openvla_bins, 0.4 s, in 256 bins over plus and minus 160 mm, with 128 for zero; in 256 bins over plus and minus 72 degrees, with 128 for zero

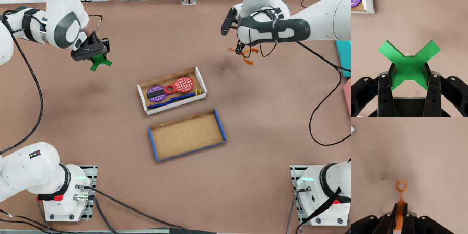R 294 -305 1084, 3 34 94, 42 -85 30, 12. L -326 -249 998, 4 34 94, -94 32 -8, 50. Camera 1036, -4 -33 -94

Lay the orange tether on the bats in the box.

102 139 124 129 138 156 0 128 128 128 128 128 128 29
